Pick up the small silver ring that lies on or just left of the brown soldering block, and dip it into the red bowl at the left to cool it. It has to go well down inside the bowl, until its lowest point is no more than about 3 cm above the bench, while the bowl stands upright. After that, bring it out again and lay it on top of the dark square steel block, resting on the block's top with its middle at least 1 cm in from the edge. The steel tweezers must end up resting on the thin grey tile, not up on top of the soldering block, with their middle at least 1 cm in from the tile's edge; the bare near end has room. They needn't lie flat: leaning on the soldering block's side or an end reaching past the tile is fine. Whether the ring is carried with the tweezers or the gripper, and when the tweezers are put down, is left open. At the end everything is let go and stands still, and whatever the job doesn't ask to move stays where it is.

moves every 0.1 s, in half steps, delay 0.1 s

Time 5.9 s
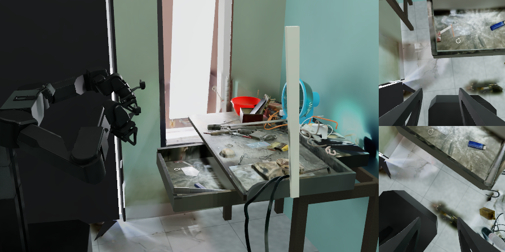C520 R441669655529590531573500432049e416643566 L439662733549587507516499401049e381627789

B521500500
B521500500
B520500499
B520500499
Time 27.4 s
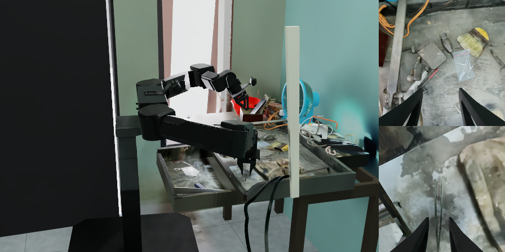C520 R556701650503599512599499485027e533624575 L567662749549587506514499401049e510627806

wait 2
R498484498
R499470496
R499448496
R501434494
R501440494
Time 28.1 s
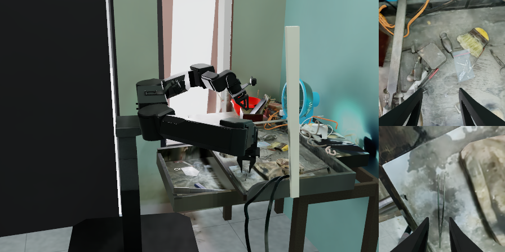C520 R556697649501599510599501486027e532622575 L567662749549587506514499401049e510627806

R497454495
R492474499
R496484501
R494490501
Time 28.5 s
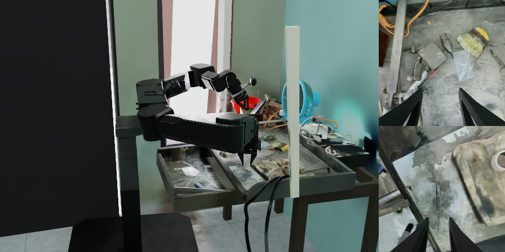C520 R556691648502599510599500485027e529619573 L567662749549587506514499401049e510627806

R496490501
R494490501
R496490501
R496492501
R498494502
hold
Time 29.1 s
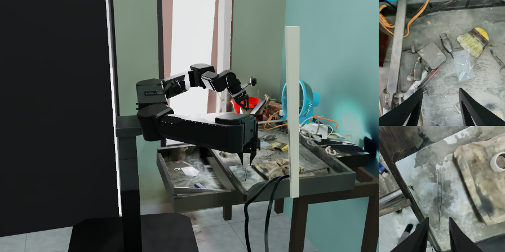C520 R556690648502599511599499486027e528619572 L567662749549587506514499401049e510627806

hold
hold
hold
R490486483504508499500 L504504474500508502486
R480474467508514497500 L505506450499516504486
